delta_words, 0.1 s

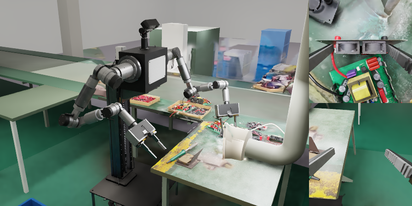R 22 684 1172, 69 61 -39, -49 -1 -87, 92. L 510 805 1684, 9 93 -36, -97 0 -24, 92. Base. Camera 851, 0 34 94, 100 0 0

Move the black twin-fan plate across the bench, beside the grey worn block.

R tipaway 0 L left 1 down 4 tipaway 0 close 41
